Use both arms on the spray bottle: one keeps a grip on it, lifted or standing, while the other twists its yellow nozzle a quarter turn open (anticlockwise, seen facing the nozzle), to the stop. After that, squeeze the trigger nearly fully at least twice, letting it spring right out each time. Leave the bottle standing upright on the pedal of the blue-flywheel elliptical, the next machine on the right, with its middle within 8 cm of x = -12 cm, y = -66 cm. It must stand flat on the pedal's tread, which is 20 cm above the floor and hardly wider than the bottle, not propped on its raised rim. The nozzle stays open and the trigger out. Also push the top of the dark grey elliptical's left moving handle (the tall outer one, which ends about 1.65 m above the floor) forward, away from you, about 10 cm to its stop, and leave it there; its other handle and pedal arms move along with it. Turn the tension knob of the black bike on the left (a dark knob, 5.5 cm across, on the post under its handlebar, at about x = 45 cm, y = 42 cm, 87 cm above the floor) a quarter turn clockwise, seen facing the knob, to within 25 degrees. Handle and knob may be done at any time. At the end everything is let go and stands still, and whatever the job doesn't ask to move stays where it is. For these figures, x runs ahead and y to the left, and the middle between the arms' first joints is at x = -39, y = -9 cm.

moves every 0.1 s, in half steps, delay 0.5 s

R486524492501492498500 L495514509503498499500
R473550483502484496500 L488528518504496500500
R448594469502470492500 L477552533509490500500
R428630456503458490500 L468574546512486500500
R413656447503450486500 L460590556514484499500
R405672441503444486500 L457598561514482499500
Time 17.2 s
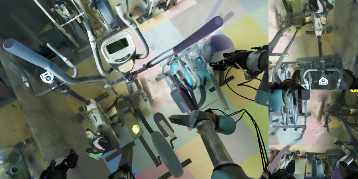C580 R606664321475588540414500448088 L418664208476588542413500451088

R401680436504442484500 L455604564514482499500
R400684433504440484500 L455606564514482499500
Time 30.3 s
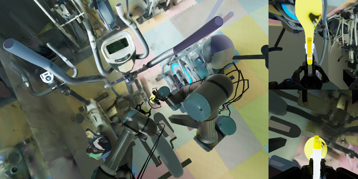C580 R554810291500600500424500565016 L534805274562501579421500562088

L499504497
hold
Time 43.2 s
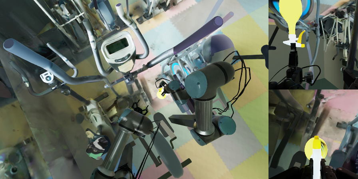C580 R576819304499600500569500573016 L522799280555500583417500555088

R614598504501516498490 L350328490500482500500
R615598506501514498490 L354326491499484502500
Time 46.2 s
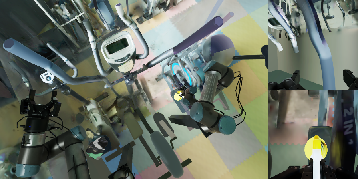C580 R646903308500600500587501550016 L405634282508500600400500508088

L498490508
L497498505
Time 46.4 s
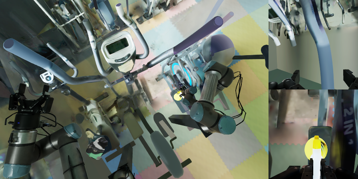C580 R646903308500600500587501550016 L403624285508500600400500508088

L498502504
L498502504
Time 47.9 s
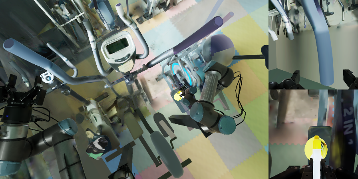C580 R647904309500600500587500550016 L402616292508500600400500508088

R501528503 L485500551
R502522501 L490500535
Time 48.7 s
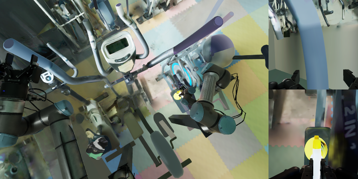C580 R648913311501600501587499550016 L396616311508500600400500508088

hold
hold
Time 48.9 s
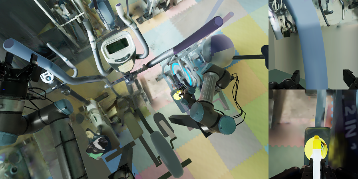C580 R648913311501600501587499550016 L396616312508500600400500508088

R500500500500500500540 L493500501
R500502500500500500540 L486500501
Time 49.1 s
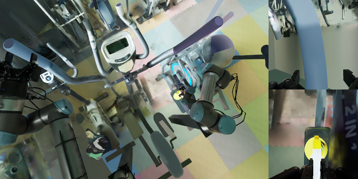C580 R648913311501600501587499550016 L395616312508500600400500508088

R500502500500500500540 L481500501
R500502500500500500540 L481500501
R500482500500500500528 L484500500
R500464500500500500514 L486500501
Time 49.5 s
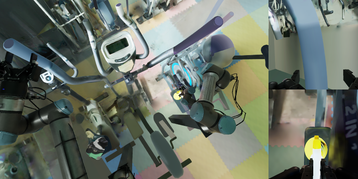C580 R648914311501600501587499550016 L395616312508500600400500508088

R494428499 L489500503
R490396501 L490500506
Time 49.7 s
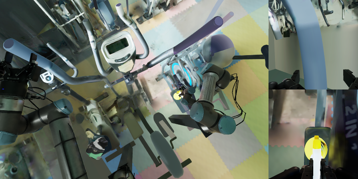C580 R648914311501600501587499550022 L395616313508500600400500508088

R474378502 L487502511
R460368503 L483504518
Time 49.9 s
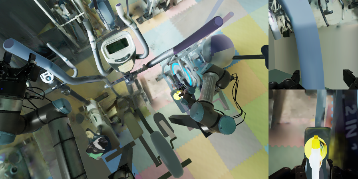C580 R648914311501600501587499550049 L394616313508500600400500508088

R457384504 L478506527
R458400502 L474506534
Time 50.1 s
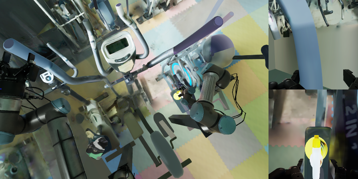C580 R648912311501600501587499550056 L393616313508500600400500508088

R470430501 L470508543
R481456501 L467510552
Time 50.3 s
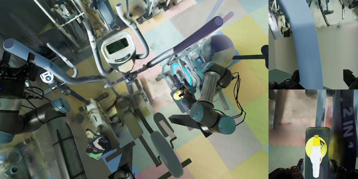C580 R647907311501600501587499550056 L393616313508500600400500508088

R490474501 L464510558
R496486503 L462512561
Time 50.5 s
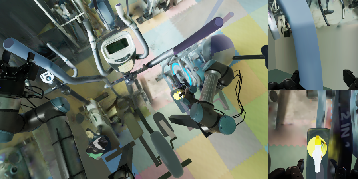C580 R645899311501600501587499550056 L393616314509500600400500509088

R499492502 L461514563
R499496502 L461514563
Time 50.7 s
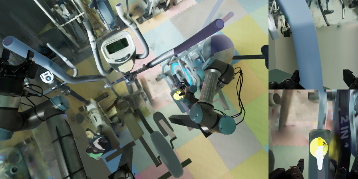C580 R643893311501600501587499550056 L392616316509500600400500509088

L463514559
L462516557
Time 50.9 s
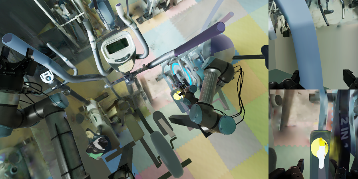C580 R641890311501600501587499550056 L390617319509500600400500509088

L466514550
L470514543
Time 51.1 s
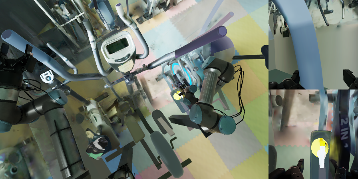C580 R641889311501600501587499550056 L389617323509500600400500509088

L474512534
L477510526
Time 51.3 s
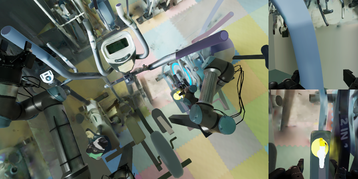C580 R641889311501600501587499550056 L387618327509500600400500509088

L480508519
L483506514
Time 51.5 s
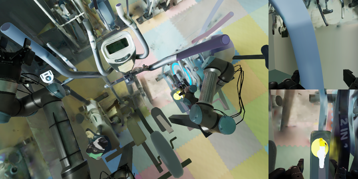C580 R641889311501600501587499550056 L385619330509500600400500509088

L486506508
L488504505
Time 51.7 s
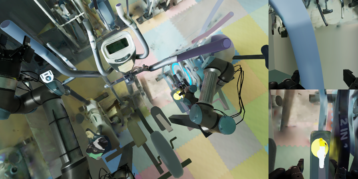C580 R641889311501600501587499550056 L384619333509500600400500509088

L497504501
L504504500
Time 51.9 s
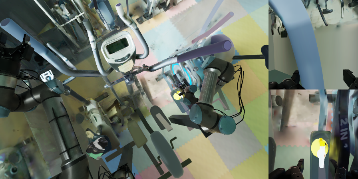C580 R641889311501600501587499550056 L383620335509500600400500509088

L509504491
L517504482
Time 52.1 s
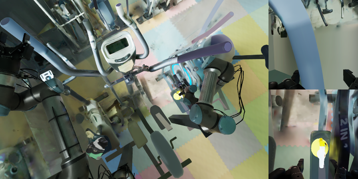C580 R641889311501600501587499550056 L383620336509500600400500509088

L515502451
L514496421
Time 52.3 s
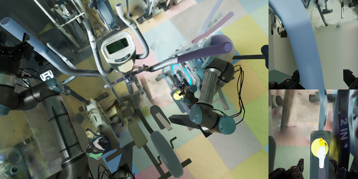C580 R641889311501600501587499550056 L382620336509500600400500509088

L508496399
L501496386
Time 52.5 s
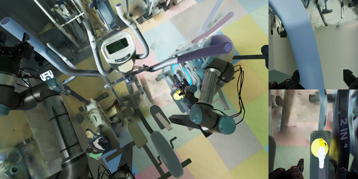C580 R641889311501600501587499550056 L382620336508500600400500508088

L499496399
L497496414
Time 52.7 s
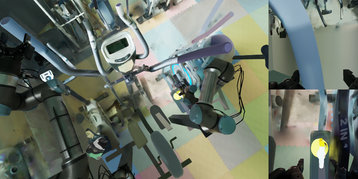C580 R641889311501600501587499550056 L383621335508500600400500508088

L499498440
L498498462
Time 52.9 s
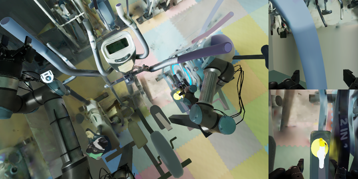C580 R641889311501600501587499550056 L384621331508500600400500508088

L500498479
L500498488
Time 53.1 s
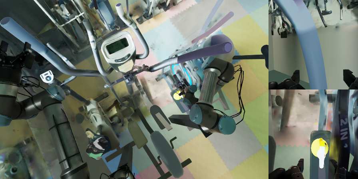C580 R641889311501600501587499550056 L384621325508500600400500508088

L499496493
L500496496
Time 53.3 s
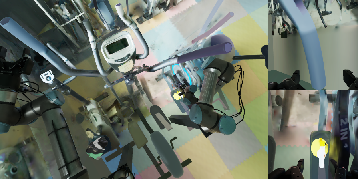C580 R641889311501600501587499550056 L384621319508500600400500508088

L500496496
hold
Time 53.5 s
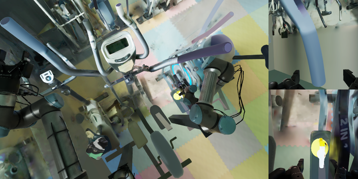C580 R641889311501600501587499550056 L384621317508500600400500508088

hold
hold
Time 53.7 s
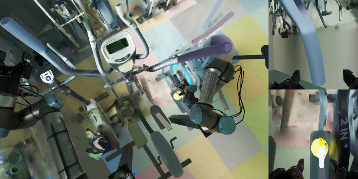C580 R641889311501600501587499550056 L384621316508500600400500508088

hold
hold
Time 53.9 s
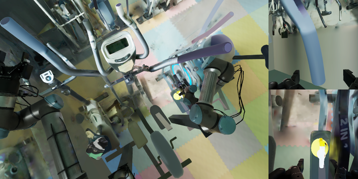C580 R641889311501600501587499550056 L384621316508500600400500508088

hold
hold
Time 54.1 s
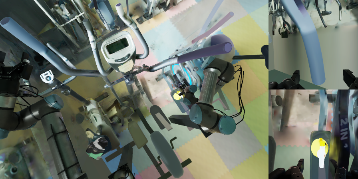C580 R641889311501600501587499550056 L384620316508500600400500508088

hold
hold
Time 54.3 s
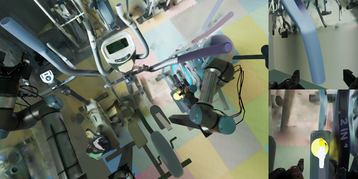C580 R641889311501600501587499550056 L384620316508500600400500508088

hold
hold
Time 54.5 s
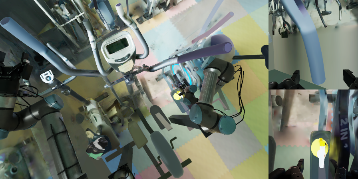C580 R641889311501600501587499550056 L384620316508500600400500508088

hold
hold
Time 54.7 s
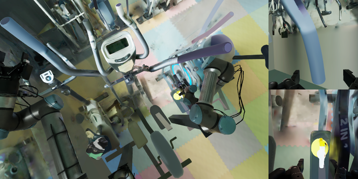C580 R641889311501600501587499550056 L384620316508500600400500508088

hold
hold
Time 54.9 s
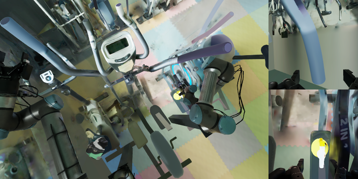C580 R641889311501600501587499550056 L384620316508500600400500508088

done
